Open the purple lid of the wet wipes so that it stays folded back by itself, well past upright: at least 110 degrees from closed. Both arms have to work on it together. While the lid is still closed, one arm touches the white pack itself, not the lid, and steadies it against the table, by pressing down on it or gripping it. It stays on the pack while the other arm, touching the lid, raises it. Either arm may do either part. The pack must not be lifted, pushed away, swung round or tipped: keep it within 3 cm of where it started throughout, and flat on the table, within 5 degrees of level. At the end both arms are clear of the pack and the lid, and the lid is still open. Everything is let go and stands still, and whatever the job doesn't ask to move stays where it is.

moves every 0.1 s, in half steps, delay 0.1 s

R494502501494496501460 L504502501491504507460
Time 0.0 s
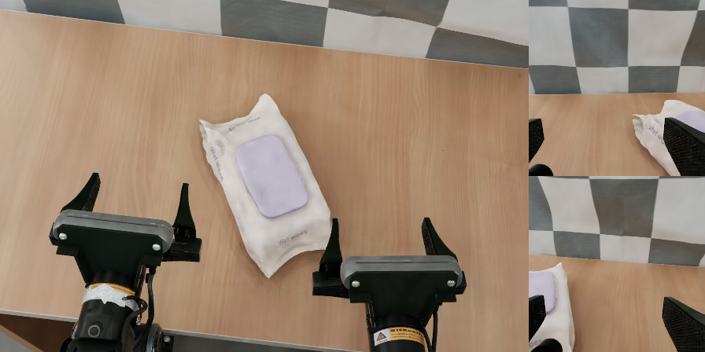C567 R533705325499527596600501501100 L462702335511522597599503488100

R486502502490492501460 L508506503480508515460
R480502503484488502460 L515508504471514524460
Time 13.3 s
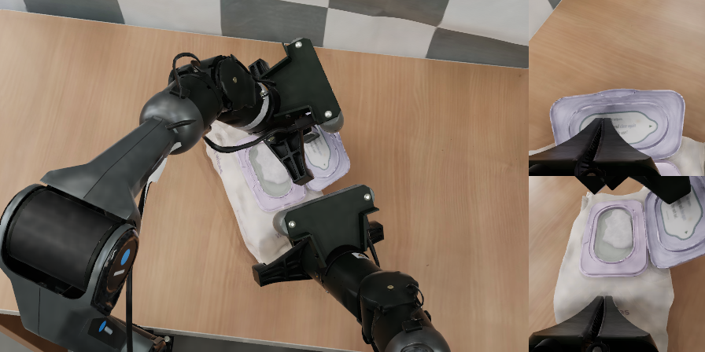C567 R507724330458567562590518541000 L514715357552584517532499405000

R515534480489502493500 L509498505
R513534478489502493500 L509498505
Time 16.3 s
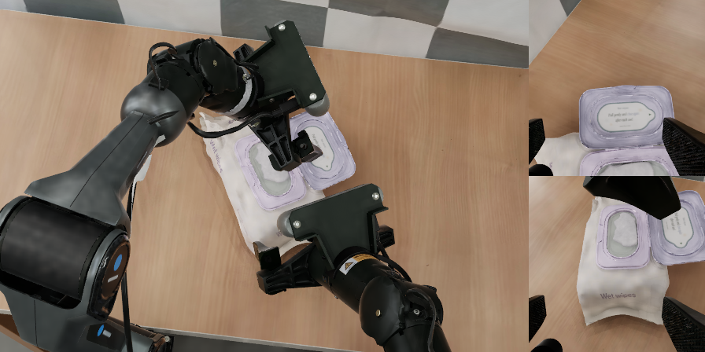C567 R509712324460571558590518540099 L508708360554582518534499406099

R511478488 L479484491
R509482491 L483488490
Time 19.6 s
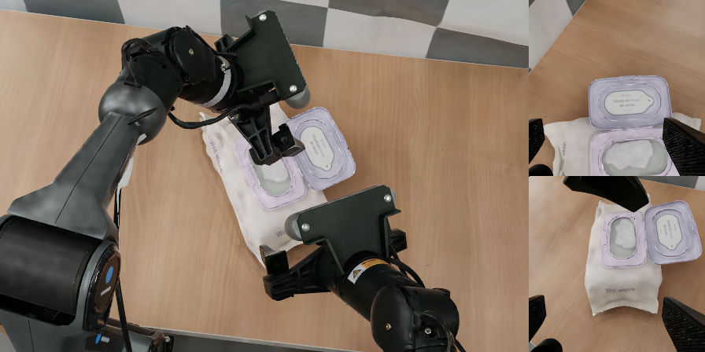C567 R511708321460572557590518540099 L504704359553583518533499405099

R502498502
R502498502
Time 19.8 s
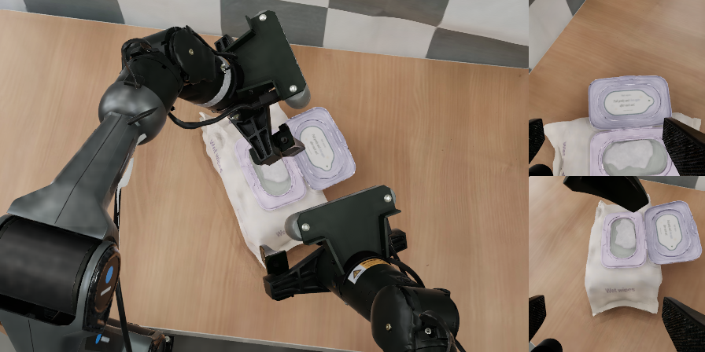C567 R511708321460572557590518540099 L504704359553583518533499405099

R502498502
hold
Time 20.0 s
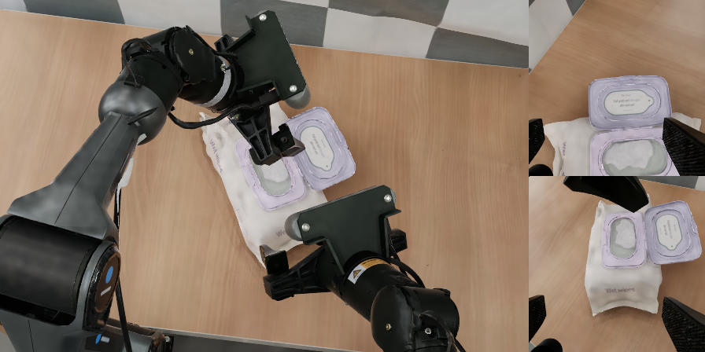C567 R511708321460572557590518540099 L504704359553583518533499405099

R502498502
R502498502
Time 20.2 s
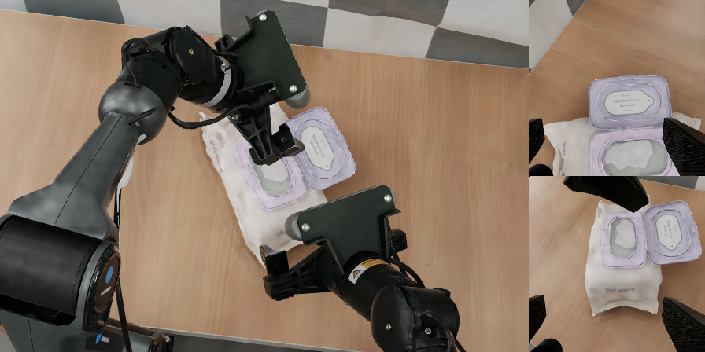C567 R511708321460572557590518540099 L504704359553583518533499405099

R504498501
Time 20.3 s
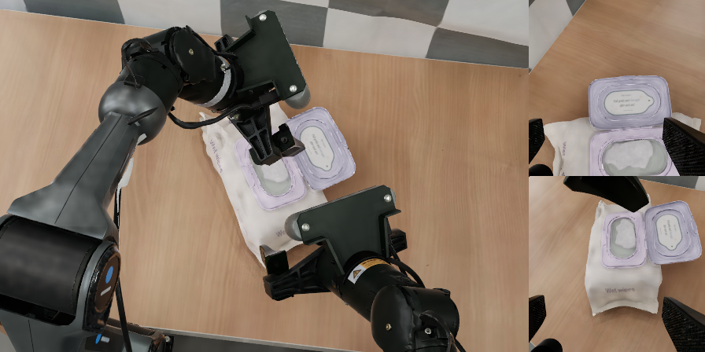C567 R511708321460572557590518540099 L504704359553583518533499405099

done
